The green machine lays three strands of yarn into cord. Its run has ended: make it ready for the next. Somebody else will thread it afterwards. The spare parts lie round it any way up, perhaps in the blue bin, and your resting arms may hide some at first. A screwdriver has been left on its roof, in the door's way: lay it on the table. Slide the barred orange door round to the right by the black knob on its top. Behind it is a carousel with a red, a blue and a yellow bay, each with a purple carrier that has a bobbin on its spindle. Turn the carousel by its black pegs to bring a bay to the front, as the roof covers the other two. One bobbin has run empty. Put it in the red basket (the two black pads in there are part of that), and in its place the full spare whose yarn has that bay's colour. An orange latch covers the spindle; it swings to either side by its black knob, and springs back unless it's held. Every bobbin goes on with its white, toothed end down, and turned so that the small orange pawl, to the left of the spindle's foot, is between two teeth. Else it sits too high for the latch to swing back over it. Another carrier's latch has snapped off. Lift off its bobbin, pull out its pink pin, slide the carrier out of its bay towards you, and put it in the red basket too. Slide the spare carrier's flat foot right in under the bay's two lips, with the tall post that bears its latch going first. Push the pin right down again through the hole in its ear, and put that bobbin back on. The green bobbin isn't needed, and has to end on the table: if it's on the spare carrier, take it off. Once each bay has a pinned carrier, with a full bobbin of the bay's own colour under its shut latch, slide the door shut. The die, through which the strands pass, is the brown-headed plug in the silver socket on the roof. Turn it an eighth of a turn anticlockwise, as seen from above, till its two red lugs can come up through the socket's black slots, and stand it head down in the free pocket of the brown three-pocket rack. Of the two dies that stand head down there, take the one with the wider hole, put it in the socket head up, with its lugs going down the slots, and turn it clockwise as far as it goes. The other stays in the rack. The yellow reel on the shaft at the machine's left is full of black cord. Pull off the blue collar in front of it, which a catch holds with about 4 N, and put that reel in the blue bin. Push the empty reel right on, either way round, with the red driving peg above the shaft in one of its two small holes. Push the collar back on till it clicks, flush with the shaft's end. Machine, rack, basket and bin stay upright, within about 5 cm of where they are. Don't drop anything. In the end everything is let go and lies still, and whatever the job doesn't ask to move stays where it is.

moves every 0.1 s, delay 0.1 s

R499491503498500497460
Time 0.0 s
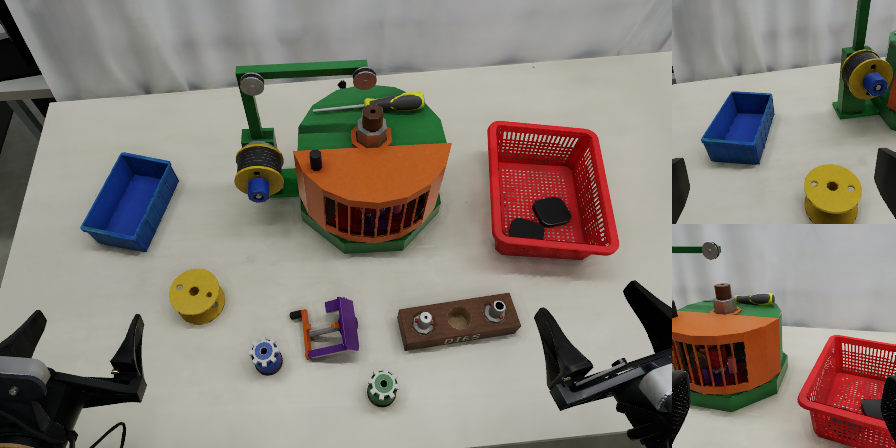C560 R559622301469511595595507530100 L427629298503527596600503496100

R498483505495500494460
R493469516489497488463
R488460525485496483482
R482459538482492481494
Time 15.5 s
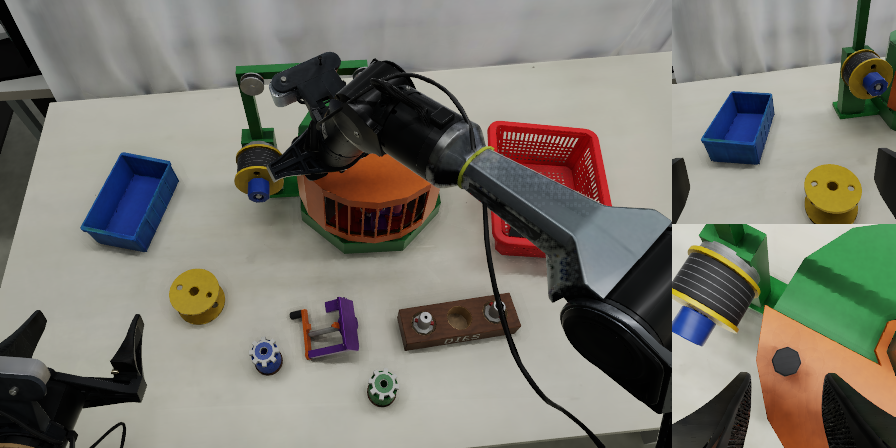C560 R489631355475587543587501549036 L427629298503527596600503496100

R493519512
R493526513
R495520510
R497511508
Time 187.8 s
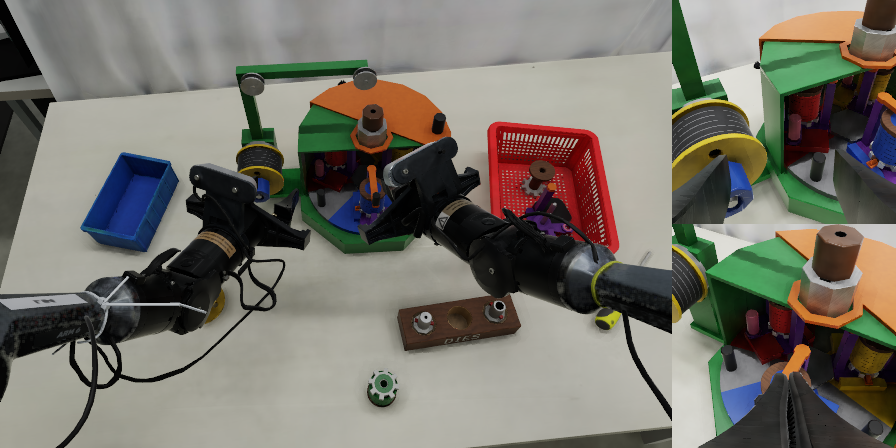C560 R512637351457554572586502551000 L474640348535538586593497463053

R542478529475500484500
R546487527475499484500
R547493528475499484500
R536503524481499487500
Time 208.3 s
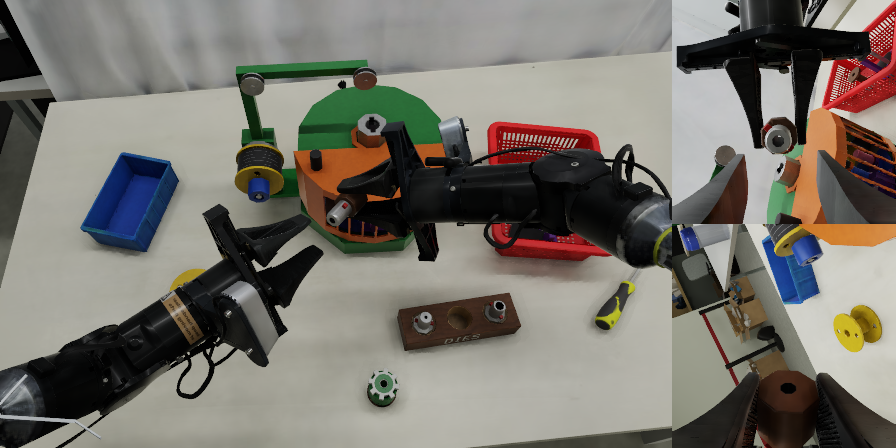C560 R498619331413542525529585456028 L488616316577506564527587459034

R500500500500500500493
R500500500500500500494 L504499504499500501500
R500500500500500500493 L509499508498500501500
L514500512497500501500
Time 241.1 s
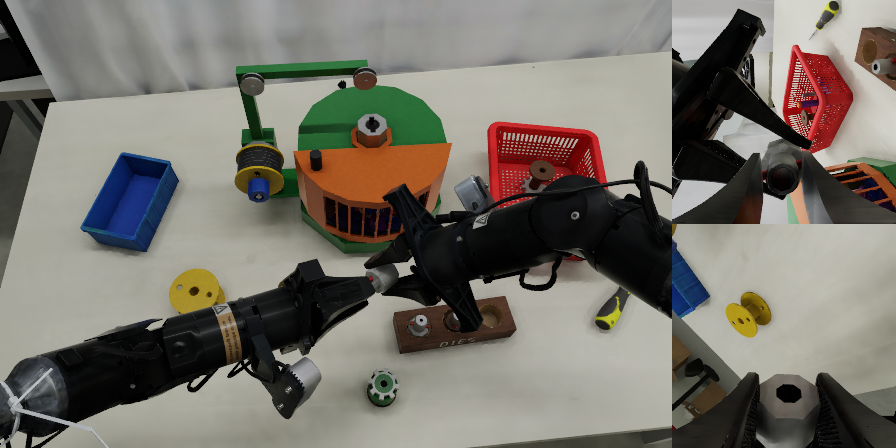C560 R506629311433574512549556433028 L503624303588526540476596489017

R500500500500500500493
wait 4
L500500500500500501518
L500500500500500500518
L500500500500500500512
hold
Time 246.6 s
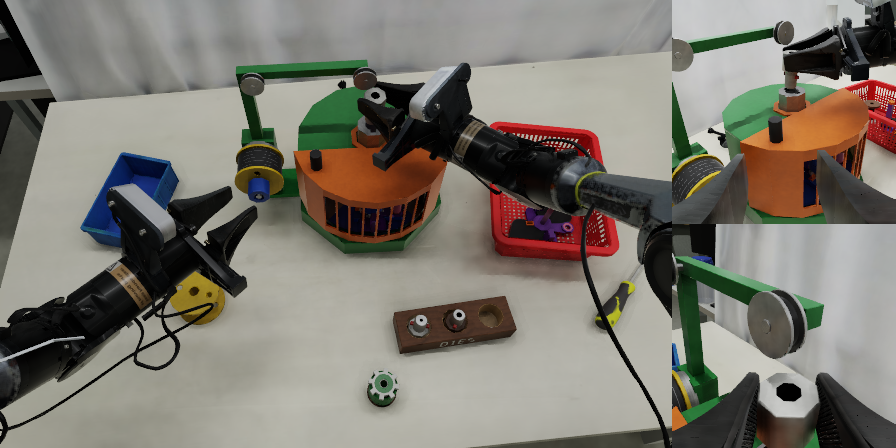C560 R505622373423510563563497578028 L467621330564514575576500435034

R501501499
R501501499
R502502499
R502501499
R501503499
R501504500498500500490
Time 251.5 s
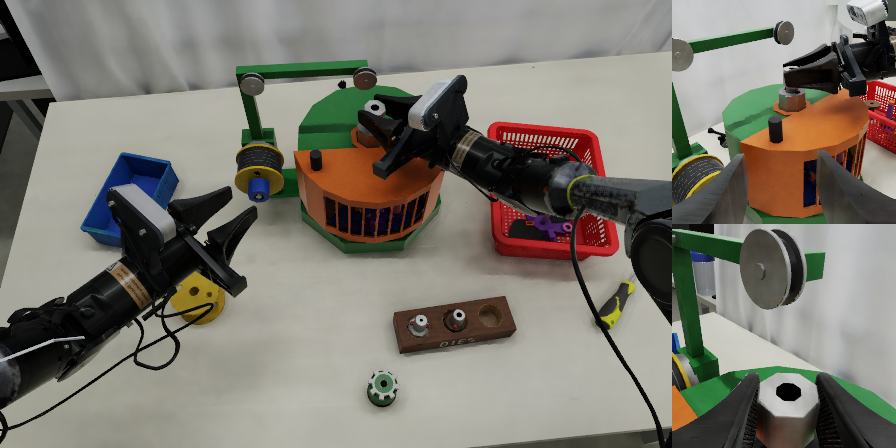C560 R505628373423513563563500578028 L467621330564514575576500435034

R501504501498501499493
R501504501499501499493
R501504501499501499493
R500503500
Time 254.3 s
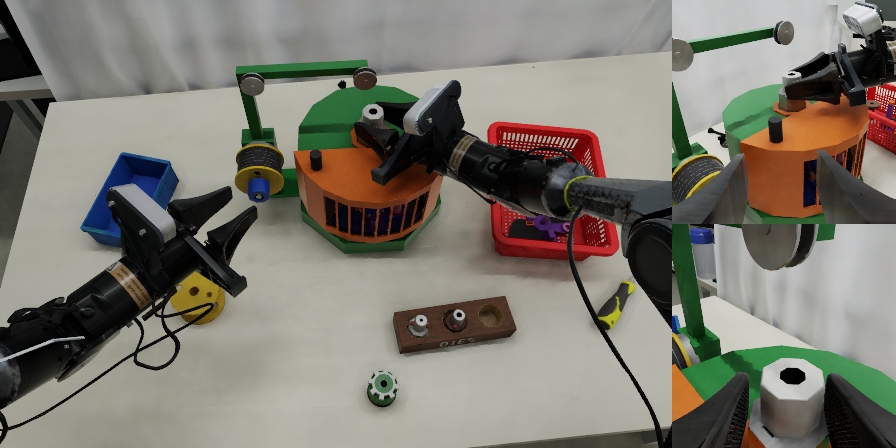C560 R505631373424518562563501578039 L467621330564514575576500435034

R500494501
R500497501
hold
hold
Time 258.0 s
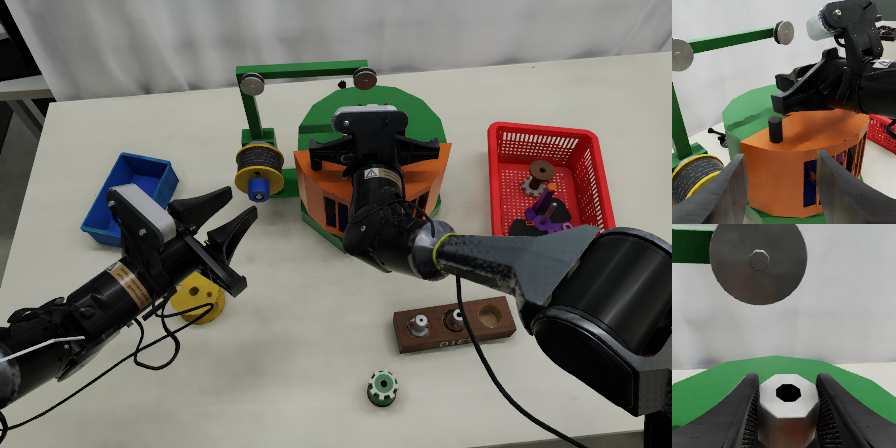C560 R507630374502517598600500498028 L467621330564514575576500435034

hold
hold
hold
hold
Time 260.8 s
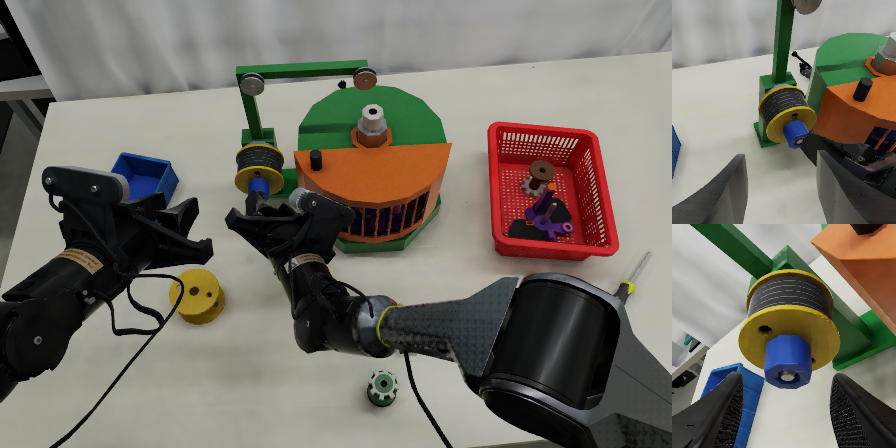C560 R469646347460530586568573506045 L450617328528547583596488475034

R498505498
R498505498
R498505498
R498505498
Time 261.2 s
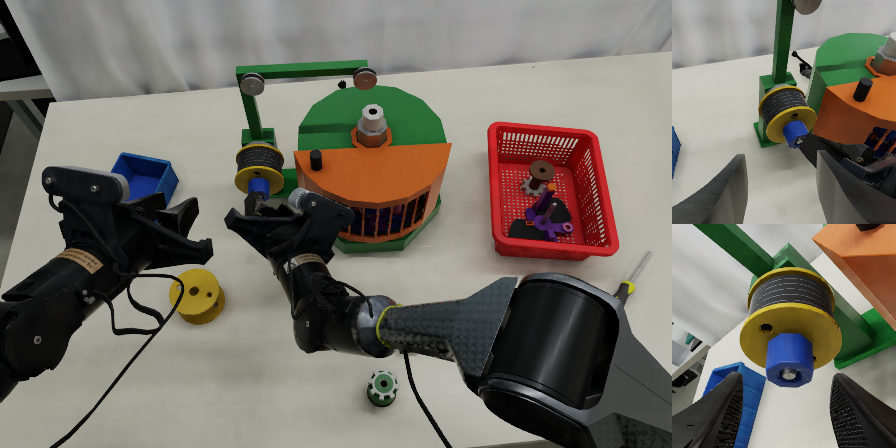C560 R469647347459530586567574506045 L450617328528547583596488475034

R499504499
R499502499
hold
hold
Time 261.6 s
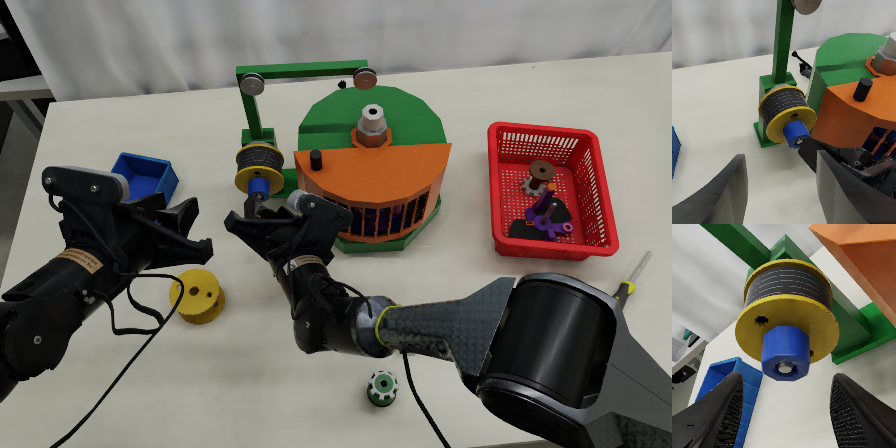C560 R469648347459532585568573506045 L450617328528547583596488475034

hold
R498501505499501499500
R495503511
R493505517
R495508523498502499500
R498508522
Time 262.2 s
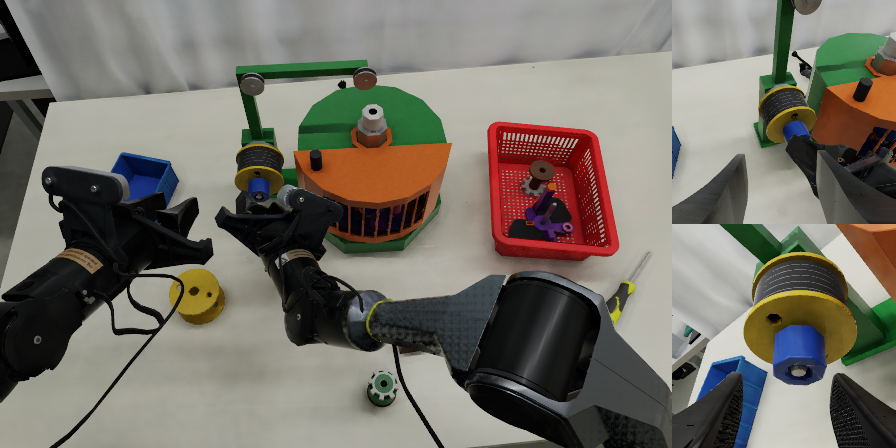C560 R465648350458532585569572507045 L450617328528547583596488475034

R499507519
R501505512
R502503507
R504502504
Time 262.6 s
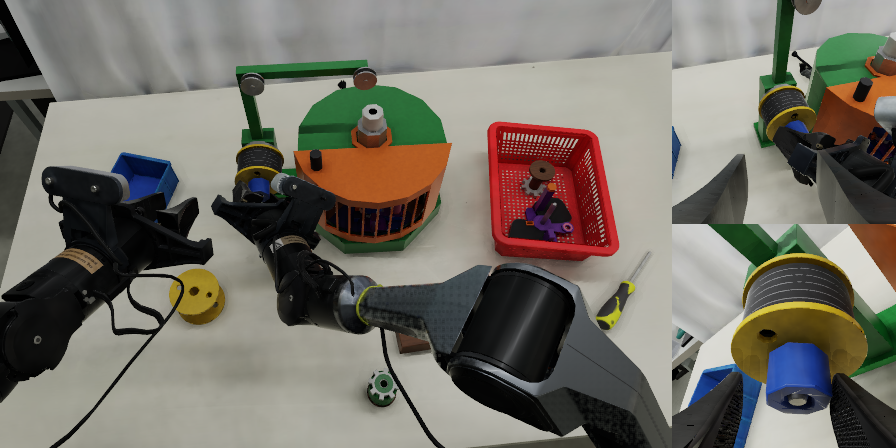C560 R463650354459533585569572506045 L450617328528547583596488475034

R504501504
R504501503
R504501503
R504501503
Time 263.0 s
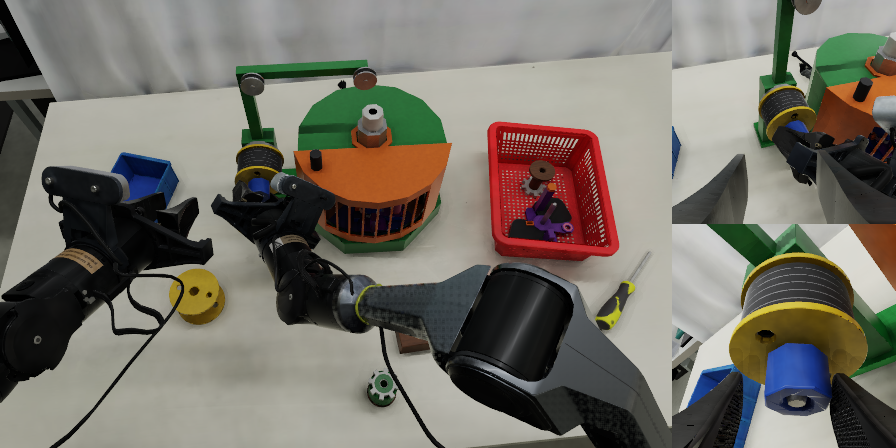C560 R463651355459533585569572505045 L450617328528547583596488475034

R503500502
hold
hold
hold
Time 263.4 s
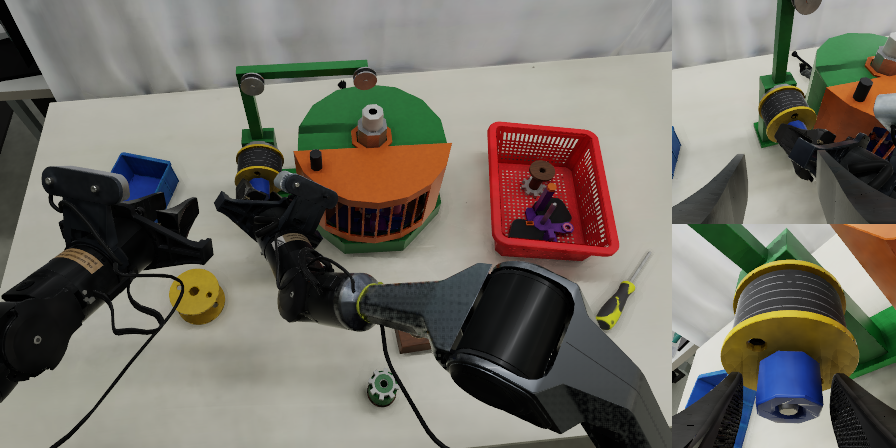C560 R464651355460534585569572504045 L450617328528547583596488475034

hold
R500500500500500500478 L500500500500500500540
R500500500500500500478 L500500500500500500540
R500500500500500500489 L500500500500500500538
R500500500501500500493 L500500500500500500519
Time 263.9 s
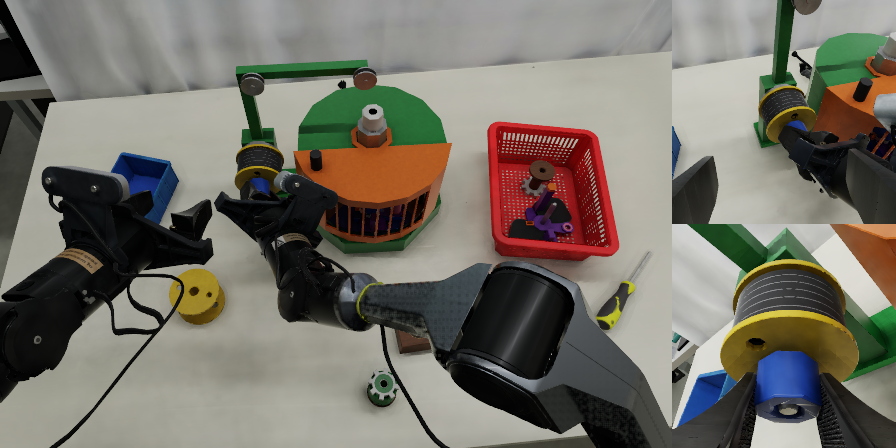C560 R464651355460534585569572504030 L450617328528547583596488475074

R500500500501500500493 L500500500500500500507
R500500500500500500493
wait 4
R500500492
R500500484
R501501473
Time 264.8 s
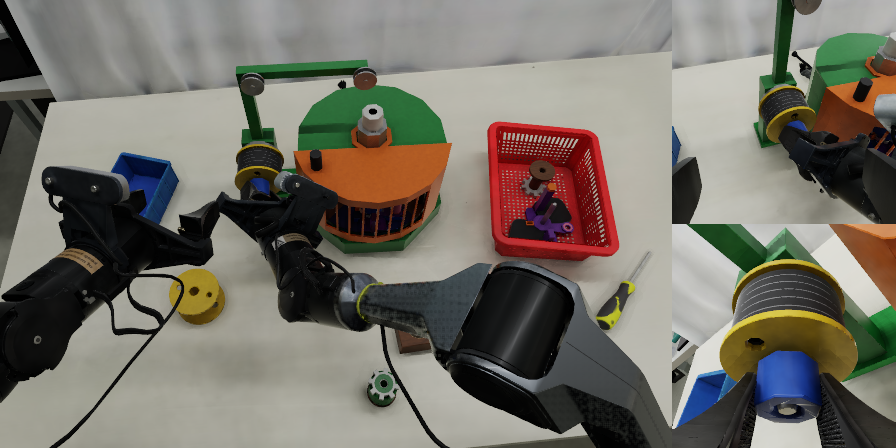C560 R465651355460534585569572504030 L450617328528547583596488475086

R502501464
R502502463 L504503505497500499500
R502501467 L508505511494500498500
R510493479502499500490 L517515525485498496500
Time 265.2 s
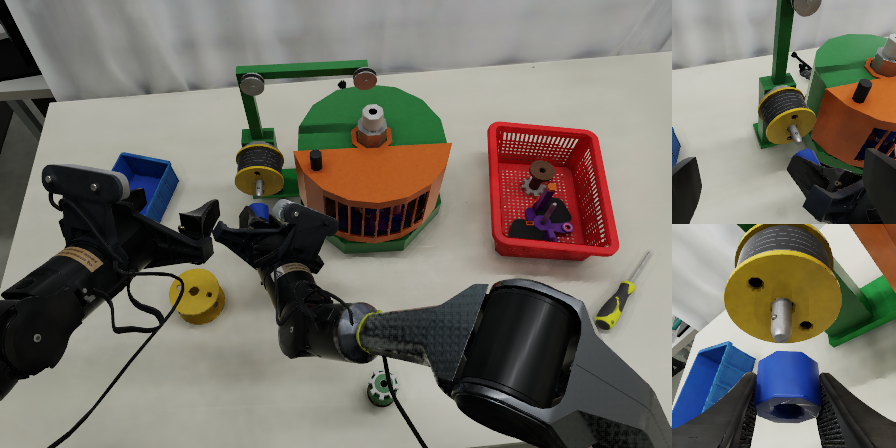C560 R464654343459535584571571505030 L451617329529548583596487474086

R520486490504498499490 L525525537477497494500
R540484488505492496490 L529538545471494495500
R555482482507487493490 L531548547469492497500
R562488471505483493490 L526553542471489499500
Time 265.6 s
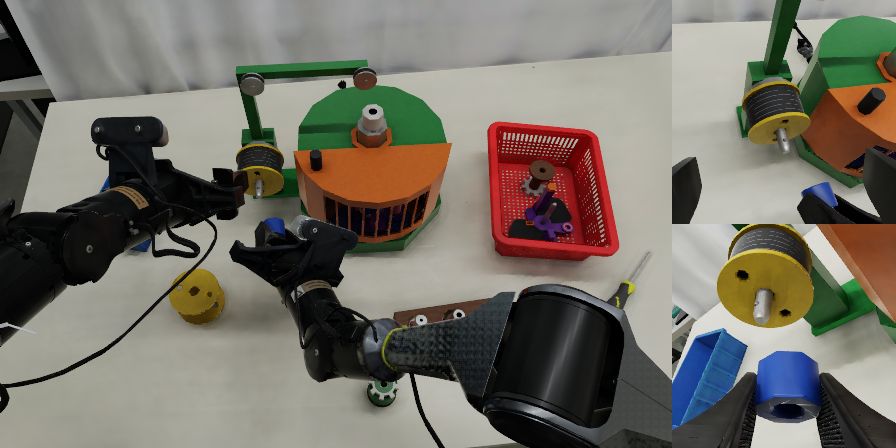C560 R474652339457536583574567510030 L457625342528565571596475485086

R560493462503482493490 L520554537474488501500
R543495465501485496490 L513543525482490502500
R528496472500489498490 L508532515487493503500
R513494485501494501490 L504518506493497503500
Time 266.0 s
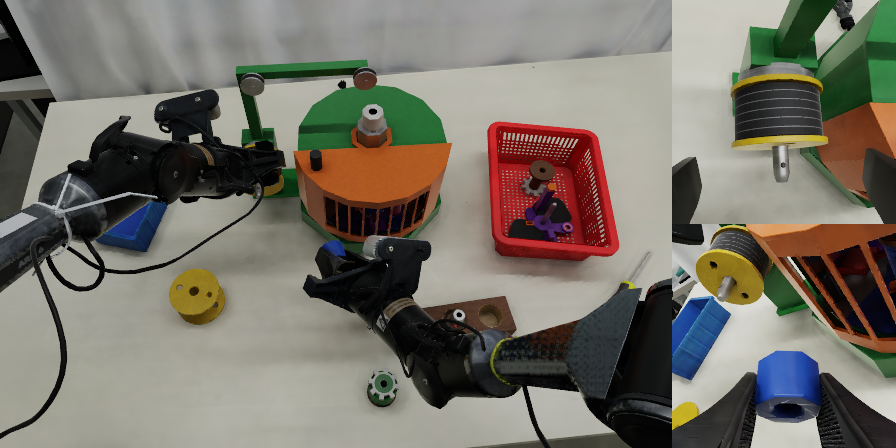C560 R493651328446539574576560523030 L463640354521582554596472505086

R505493494502497501490 L503510502497499502500
R501493499 L502506499
R501493500 L502505499
R501493500 L502504499
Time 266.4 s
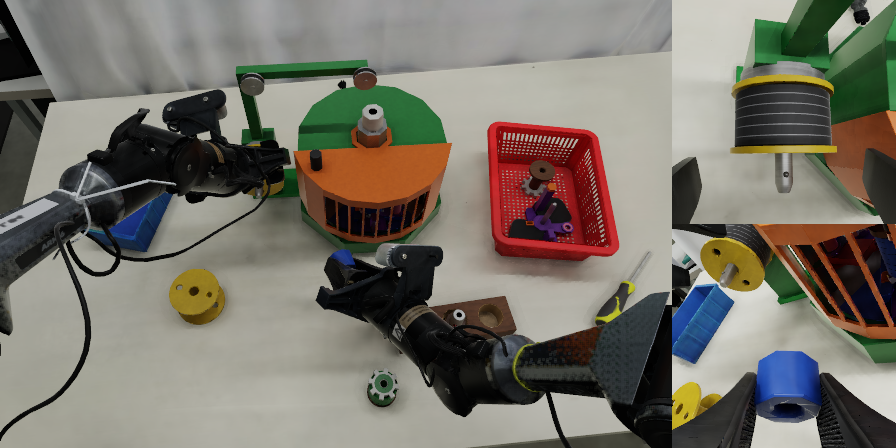C560 R495651326443540572576560526030 L463642355519584551596474508086

R501493500 L502504499
R501495500 L502504499
R500498500 L501503499
hold
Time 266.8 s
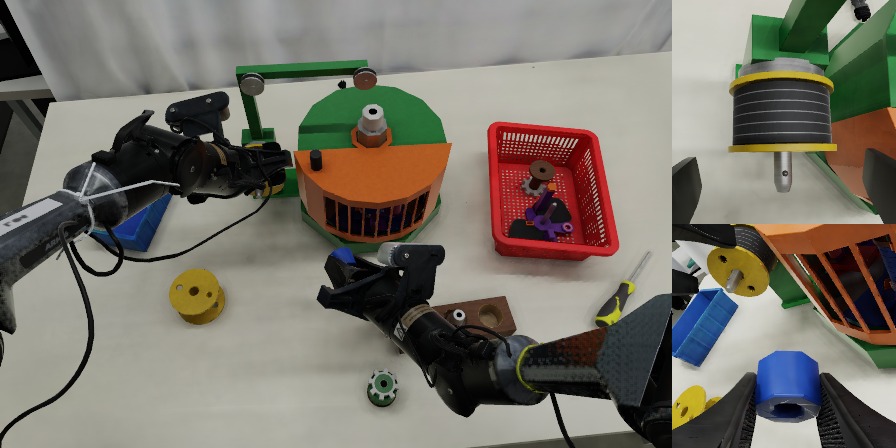C560 R495650326443538573575561527030 L464643355518584551596475508086

hold
hold
L501506502500501500500
L503511505
L504517510501502501500
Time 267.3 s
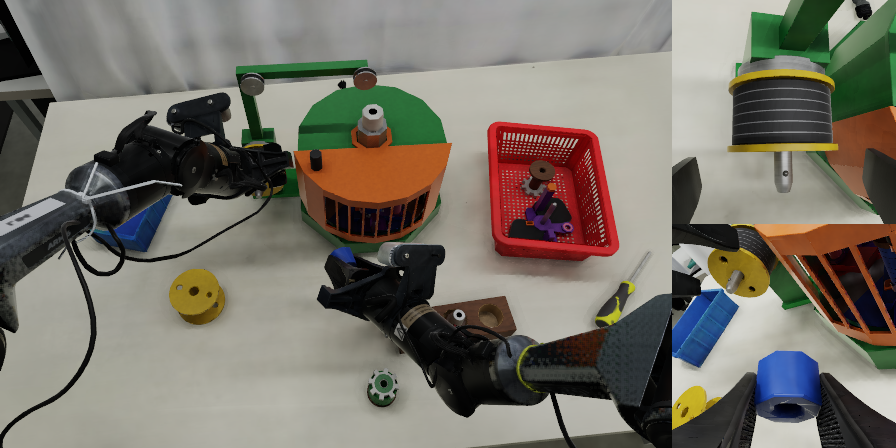C560 R495650326443538573575561527030 L464644355518584550597475508086

L505519513
L506516513
L505512513
L504504510
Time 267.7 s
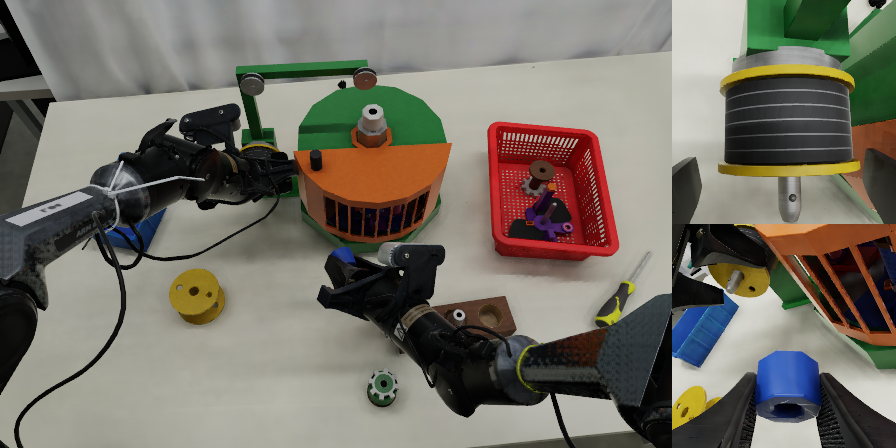C560 R495650326443538573575561527030 L465652358517585549597476507086

L503499507
L502496505
L502496504
L501496503
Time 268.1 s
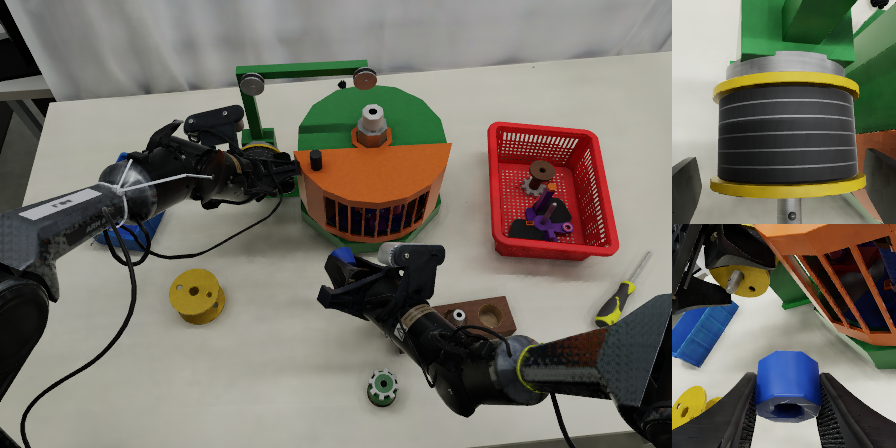C560 R495650326443538573575561527030 L466653359518585550597476507086

L501497503
L501498502
L500498501
hold
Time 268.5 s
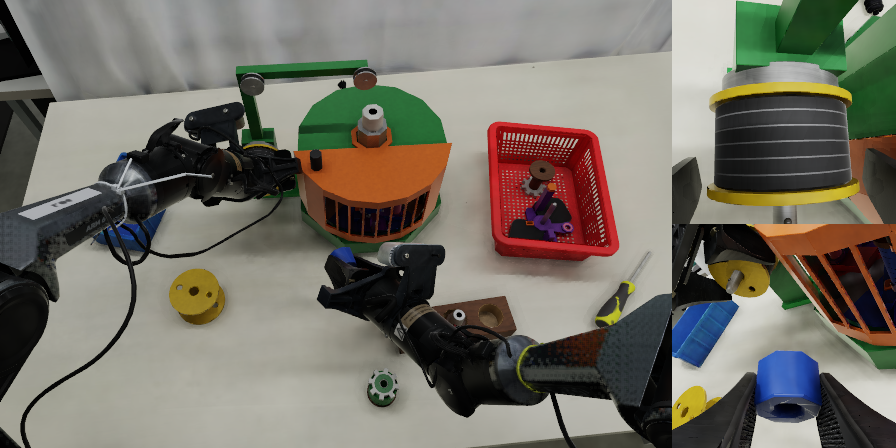C560 R495650326443538573575561527030 L466652360518584551597476506086

hold
hold
L500500500500500500477
L500500500500500500477
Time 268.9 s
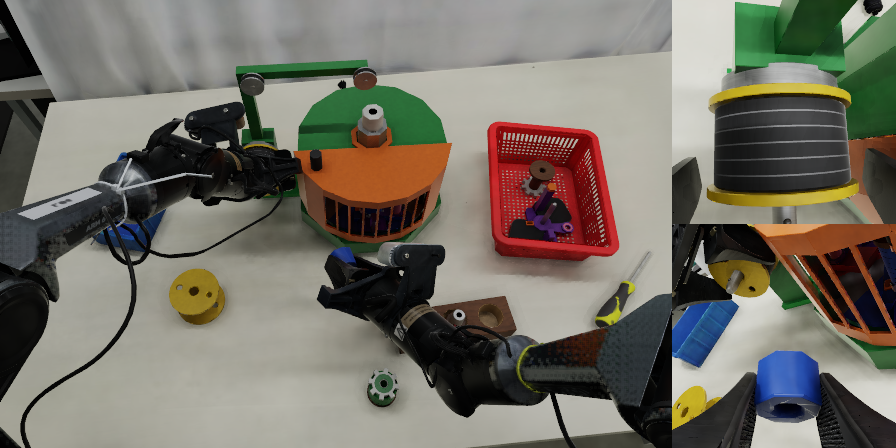C560 R495650326443538573575561527030 L466652360518584551597476506081

L500500500500499500488
L500500500500500500493
L500500500500500499492
L500500500500500499492
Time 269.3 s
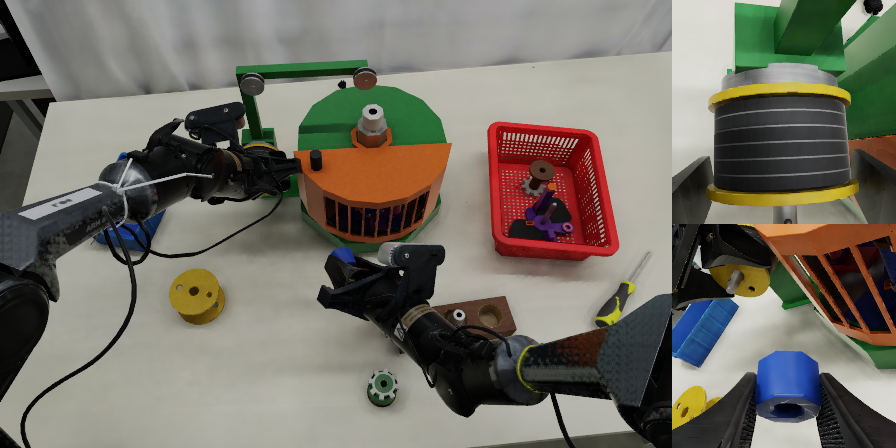C560 R495650326443538573575561527030 L466652360518584551597476505072

hold
hold
L500500493
L500501485
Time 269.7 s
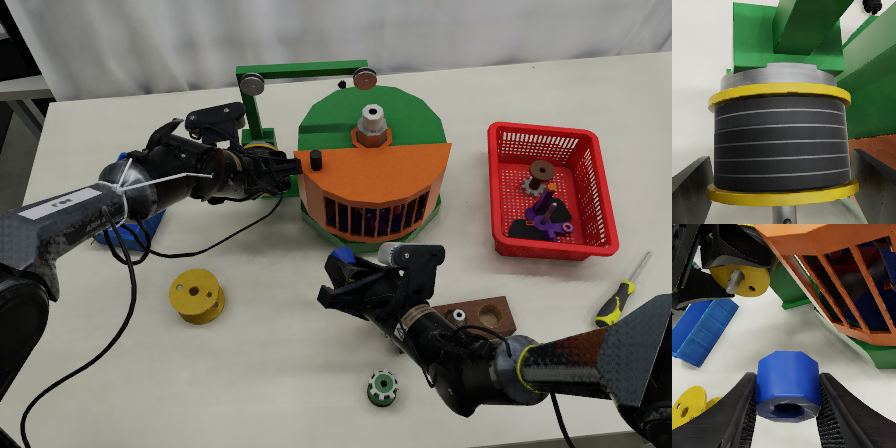C560 R495650326443538573575561527030 L466652360518584551597476505072

L500501475
L500502468
L501502465
L501503463
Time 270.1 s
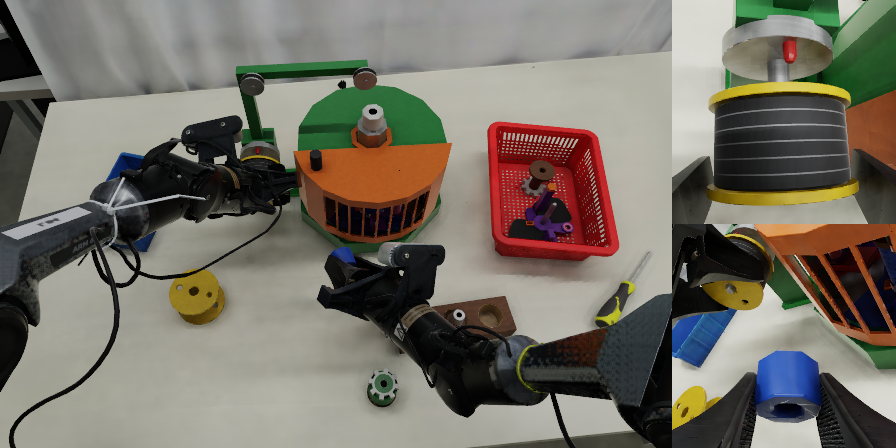C560 R495650326443538573575561527030 L466652353519583552597475505072

L501503462
L500503461
L500503465498500501490
L500501471
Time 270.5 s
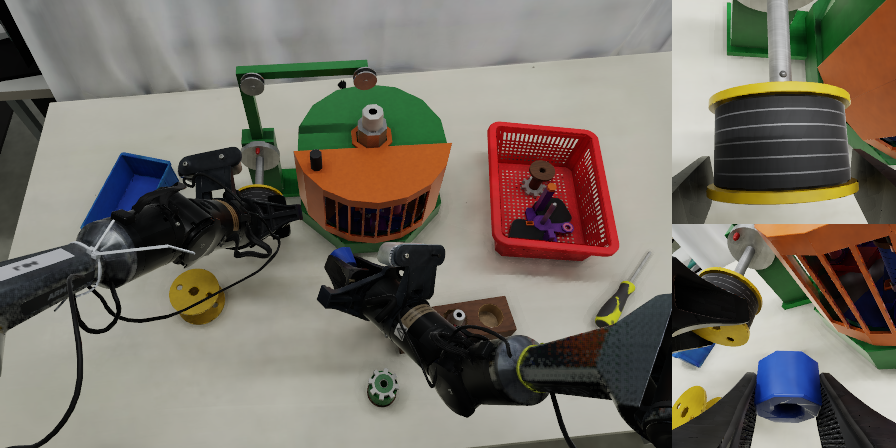C560 R495650326443538573575561527030 L467653341518584551597476506072

L491497483499495500490
L481497490498491500490
L461495505495478499490
L443494517492467499490
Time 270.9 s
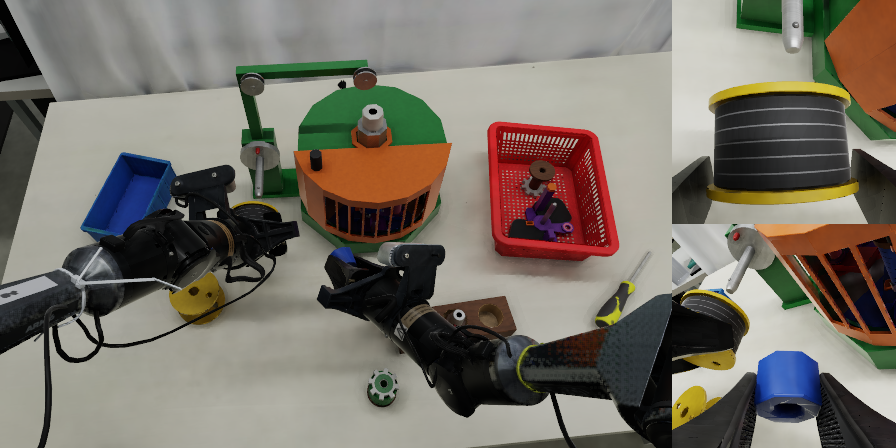C560 R495650326443538573575561527030 L464653335516585551596475512072

L431492536490457499490
L429490550490453499490
L425492552490451498490
L421494547490450497490
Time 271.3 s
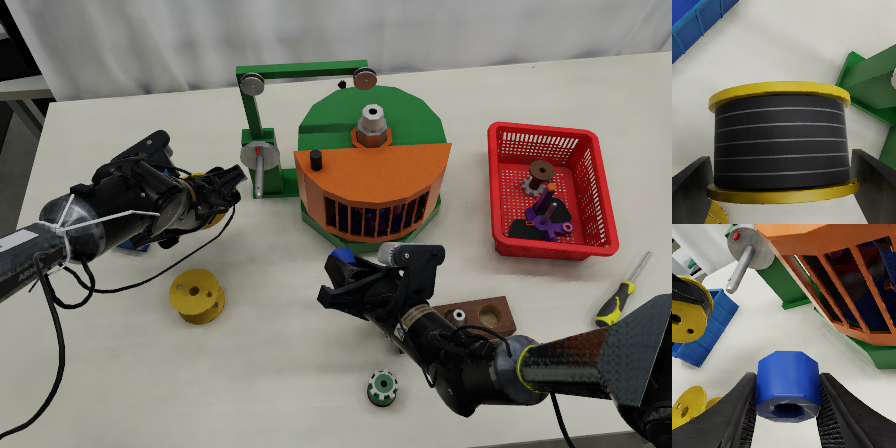C560 R495650326443538573575561527030 L444650348496589545580476556072

L423500535491453497490
L427504525491456497490
L448520513493469497490
L467533505495479498490
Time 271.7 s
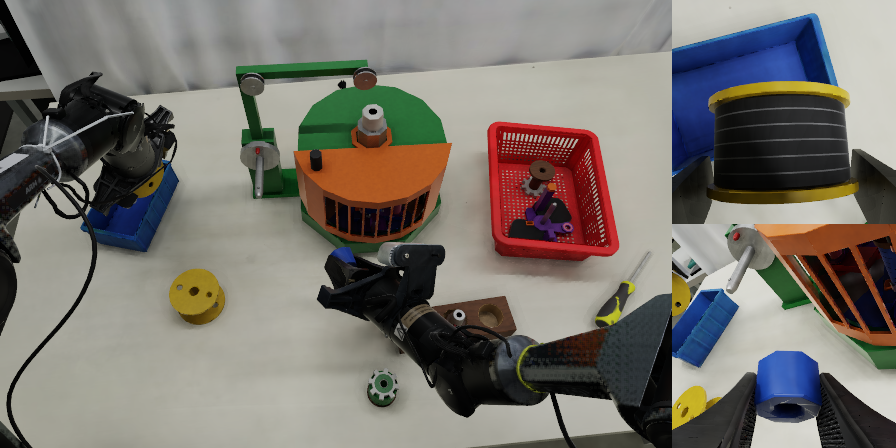C560 R495650326443538573575561527030 L420650361479593531542480589072

L484540499497489499490
L494541500499495500490
L496532500
L496525500
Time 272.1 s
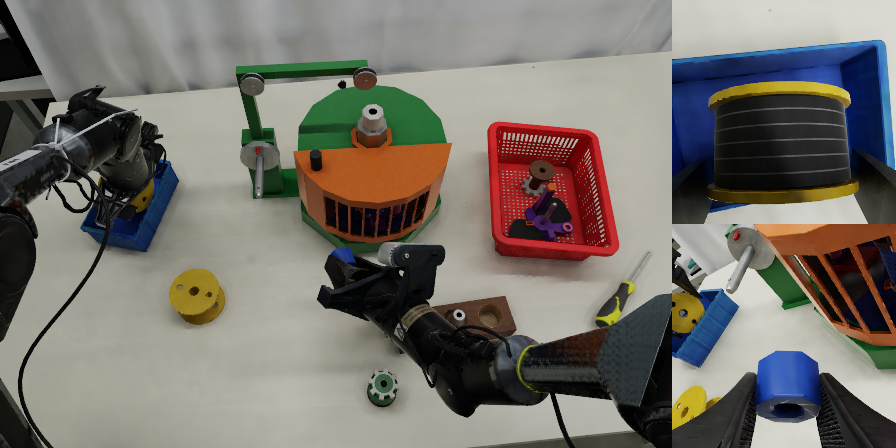C560 R495650326443538573575561527030 L415663361477594525529482594072

L496513499
L496505499
L496501498
L496501497
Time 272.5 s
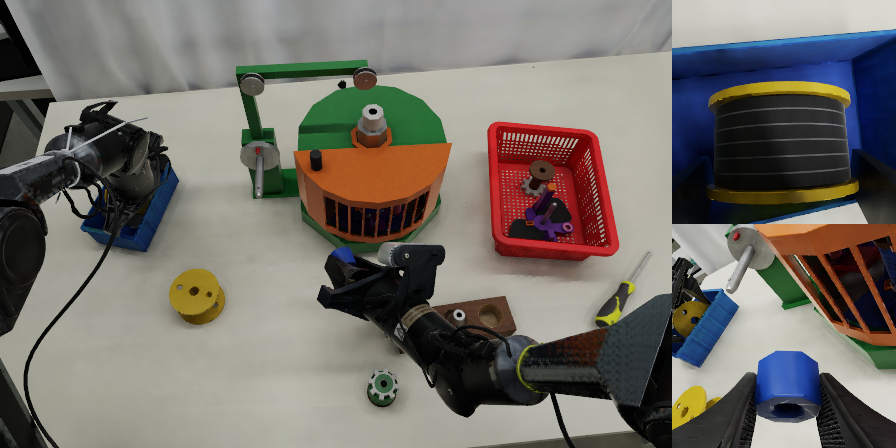C560 R495650326443538573575561527030 L415667362477594526529481594072

L496501497
L496501497
L497500498
L497500498
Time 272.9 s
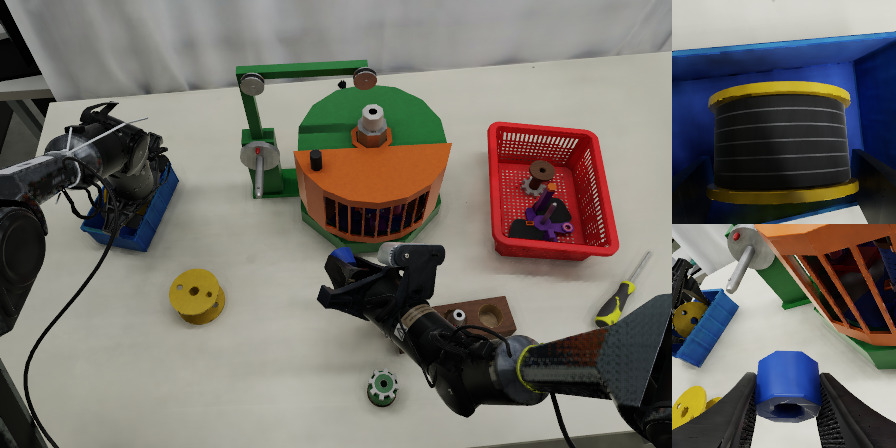C560 R495650326443538573575561527030 L414668362476594526529481594072

L498500498
L498500498
L499500498
hold
L499500499499500500523
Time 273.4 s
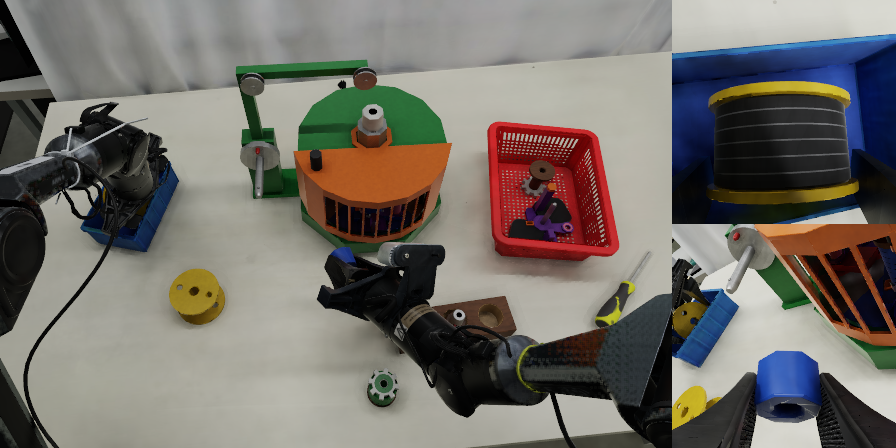C560 R495650326443538573575561527030 L414668362476594526529482594072

L499500500500500500523
L500500500500500500514
hold
hold
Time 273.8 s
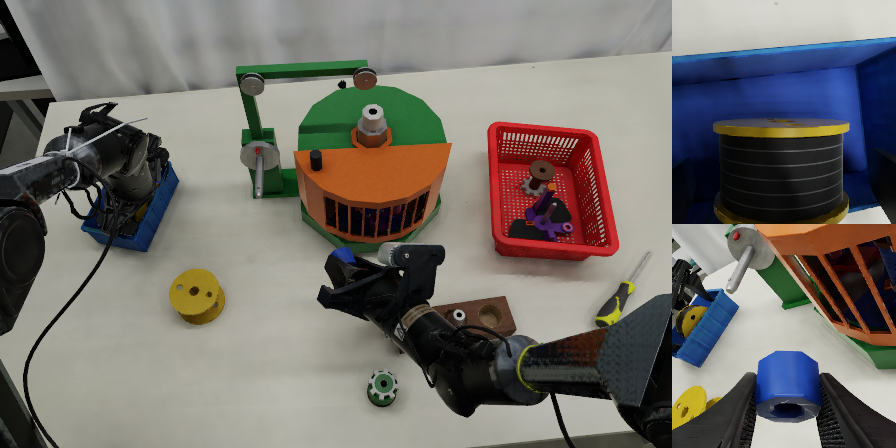C560 R495650326443538573575561527030 L414668362476594526529482594093

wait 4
L500493500
L501486499
L501471497499499499500
L503459497
L510465487498497491500
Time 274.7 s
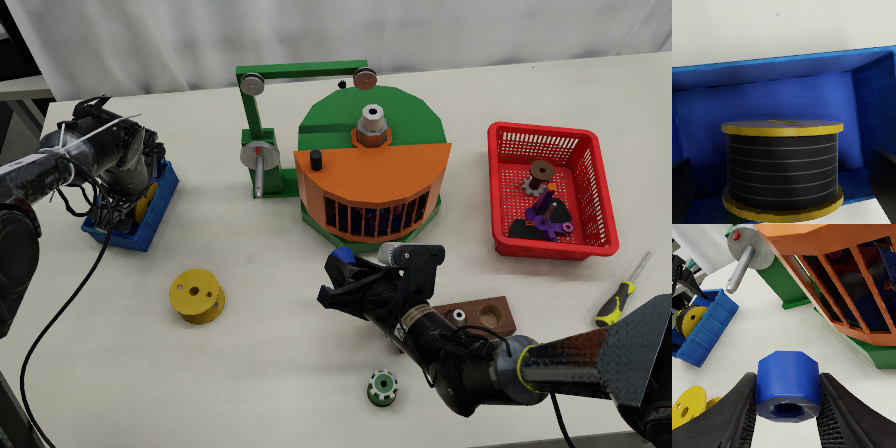C560 R495650326443538573575561527030 L413662361475594525529483594093

L516476476496495486500
L526495459493491475500
L533510444490488468500
L538519434487486463500
